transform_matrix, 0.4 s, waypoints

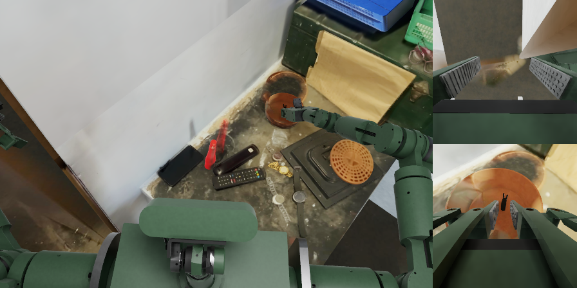R 750 -275 32, 66 13 -74, 19 -98 0, 23. L 343 504 417, 30 -2 -95, -64 -74 -19, 85. Camera -123 -34 1145, 53 3 -85, 5 -100 0
right matrix: 0.729 0.190 0.658 0.750 0.142 -0.982 0.127 -0.275 0.670 0.001 -0.742 0.032; gripper: 0.023
left matrix: 0.702 -0.644 0.304 0.343 -0.672 -0.740 -0.017 0.504 0.236 -0.192 -0.953 0.417; gripper: 0.085

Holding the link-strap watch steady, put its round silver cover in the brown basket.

right matrix: 0.728 0.190 0.659 0.751 0.142 -0.982 0.126 -0.274 0.671 0.002 -0.741 0.065; gripper: 0.024
